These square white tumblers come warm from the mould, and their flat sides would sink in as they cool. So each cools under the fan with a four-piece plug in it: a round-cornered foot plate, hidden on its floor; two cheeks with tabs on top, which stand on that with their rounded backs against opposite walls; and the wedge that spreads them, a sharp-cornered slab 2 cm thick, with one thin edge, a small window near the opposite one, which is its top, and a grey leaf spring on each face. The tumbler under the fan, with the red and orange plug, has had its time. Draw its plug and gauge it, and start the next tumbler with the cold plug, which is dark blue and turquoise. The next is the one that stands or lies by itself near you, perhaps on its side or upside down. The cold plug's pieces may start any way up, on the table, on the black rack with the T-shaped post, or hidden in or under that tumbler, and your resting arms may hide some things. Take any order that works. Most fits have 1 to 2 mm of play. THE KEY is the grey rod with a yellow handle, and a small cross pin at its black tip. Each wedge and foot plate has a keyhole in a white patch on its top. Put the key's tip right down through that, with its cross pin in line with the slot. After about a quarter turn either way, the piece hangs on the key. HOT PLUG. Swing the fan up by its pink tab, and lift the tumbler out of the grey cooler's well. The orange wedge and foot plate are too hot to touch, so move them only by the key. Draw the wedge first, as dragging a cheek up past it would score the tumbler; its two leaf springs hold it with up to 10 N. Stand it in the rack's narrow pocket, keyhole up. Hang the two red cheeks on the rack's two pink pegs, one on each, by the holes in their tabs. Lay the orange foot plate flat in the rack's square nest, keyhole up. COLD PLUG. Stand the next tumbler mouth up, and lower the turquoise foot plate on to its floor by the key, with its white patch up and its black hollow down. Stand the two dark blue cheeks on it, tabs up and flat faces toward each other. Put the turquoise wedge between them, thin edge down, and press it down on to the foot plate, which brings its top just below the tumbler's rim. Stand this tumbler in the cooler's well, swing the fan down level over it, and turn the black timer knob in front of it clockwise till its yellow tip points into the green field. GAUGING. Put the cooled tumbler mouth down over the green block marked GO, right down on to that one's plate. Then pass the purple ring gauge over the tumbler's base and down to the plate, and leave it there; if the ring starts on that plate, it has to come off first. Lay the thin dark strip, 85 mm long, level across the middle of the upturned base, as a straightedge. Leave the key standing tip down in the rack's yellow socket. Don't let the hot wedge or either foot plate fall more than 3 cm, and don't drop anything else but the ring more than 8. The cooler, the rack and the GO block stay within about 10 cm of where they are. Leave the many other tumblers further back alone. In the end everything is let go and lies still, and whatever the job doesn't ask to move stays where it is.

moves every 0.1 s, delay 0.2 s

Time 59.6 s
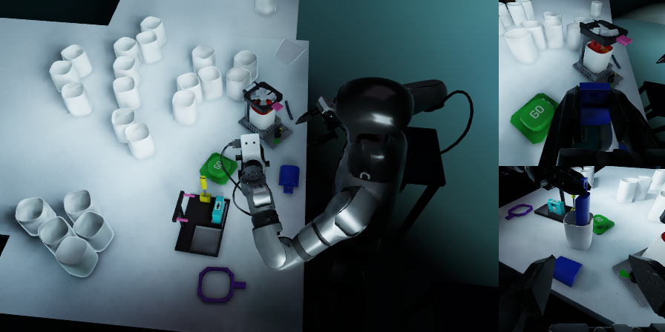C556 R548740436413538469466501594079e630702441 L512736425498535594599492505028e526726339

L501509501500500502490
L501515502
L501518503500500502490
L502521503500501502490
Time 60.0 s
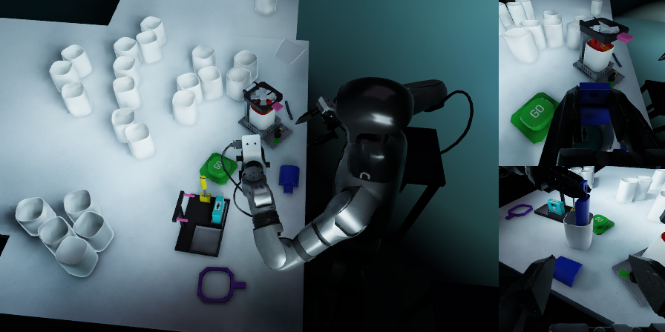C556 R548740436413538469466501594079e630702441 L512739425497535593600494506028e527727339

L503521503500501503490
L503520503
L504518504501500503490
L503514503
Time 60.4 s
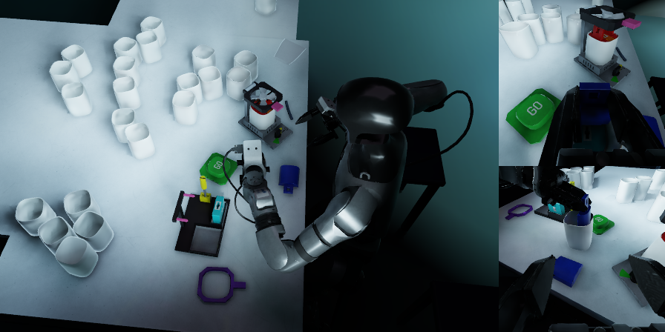C556 R548740436413538469466501594079e630702441 L512746426496536593600497506028e529730339

L503512502
L502507501
L502504501
L503502501
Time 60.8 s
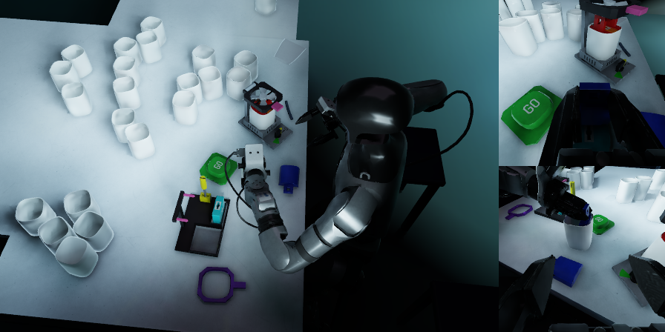C556 R548740436413538469466501594079e630702441 L512749426494535594600499506028e530731339

L503502501
L503501501
L503501501
L502501501
hold
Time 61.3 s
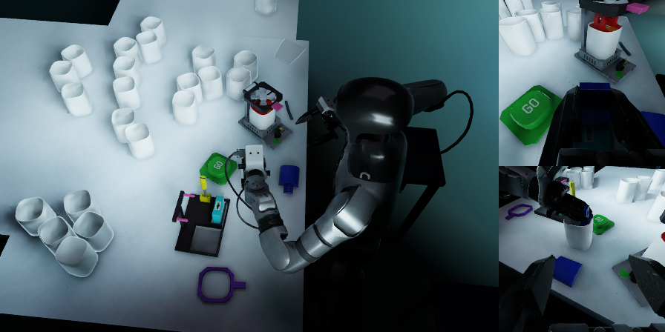C556 R548740436413538469466501594079e630702441 L512750427495535594600499506028e531731339

hold
hold
hold
L501501500499501500514
L501501499499501500510
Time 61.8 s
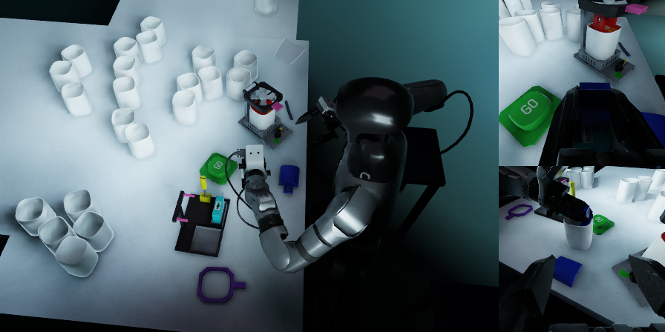C556 R548740436413538469466501594079e630702441 L512750427495534594600499506028e531732340

L500501500499500500507
hold
hold
hold
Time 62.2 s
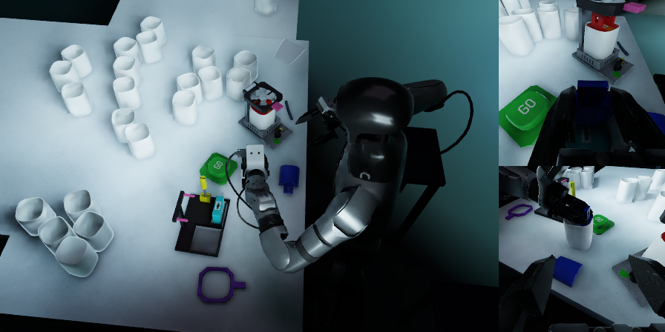C556 R548740436413538469466501594079e630702441 L513750427496535594600498505038e531732340

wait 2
L500494495
L500490490
L501483483
L501481479
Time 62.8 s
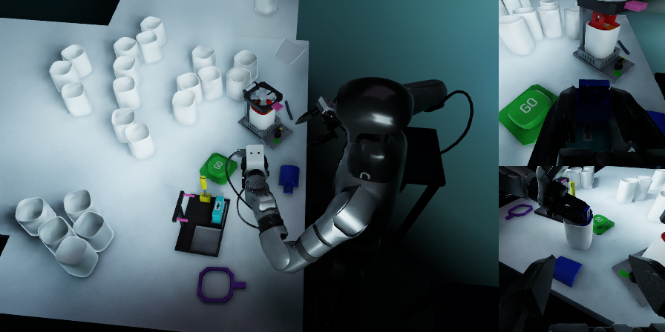C556 R548740436413538469466501594079e630702441 L513749426495536593600500505038e531731339

L504478485503507507500
L505476495506513515500
L511482500509521525508
L515489499510525530508
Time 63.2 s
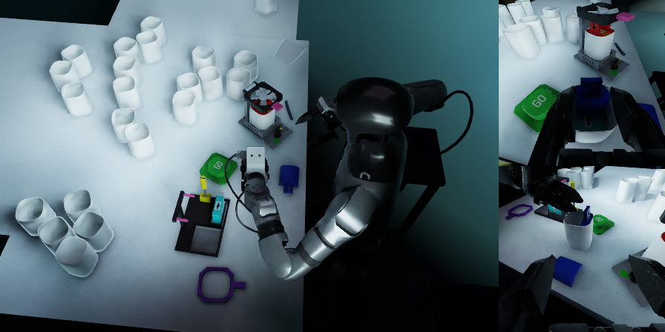C556 R548740436413538469466501594079e630702441 L513742420499533594600506499038e530728333

L519499497509527534505
L522505497508528535500
L526511497507527536500
L528513497506527536500e501507509
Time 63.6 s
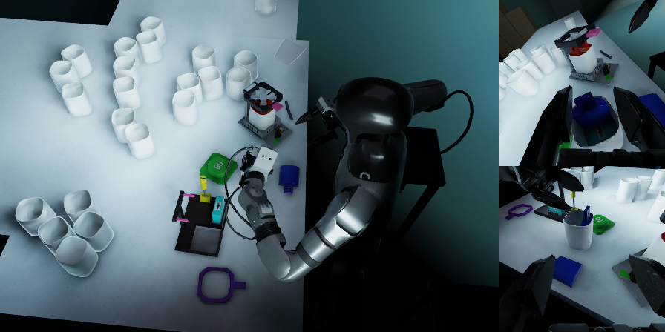C556 R548740436413538469466501594079e630702441 L518738421515525596589539476045e529727333

L530517495504526537500
L529518494502525537500
L527521492499524538500
L528522493498525537500
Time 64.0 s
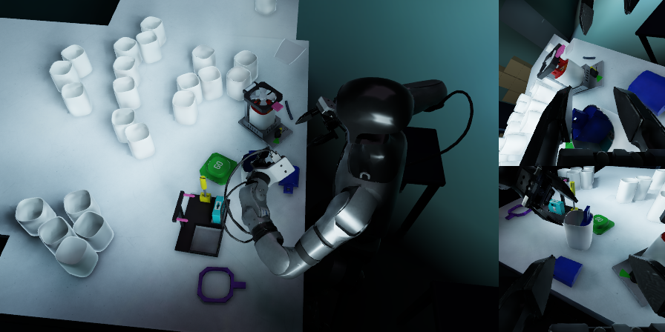C556 R548740436413538469466501594079e630702441 L528742420533528590553574458045e529728335

L523523492495525536500
L519522492493526535500
L512522491491527533500
L508522490489528532500
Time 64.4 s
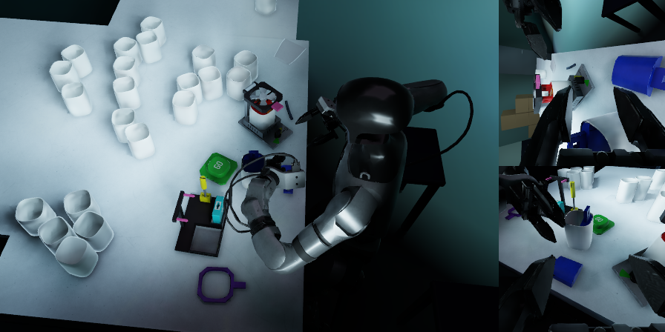C556 R548740436413538469466501594079e630702441 L536749418541550576494585447045e526725339

L504522488488529530500
L501521487487530529500
L500519485487530528500
L500517485488530528500e494488526
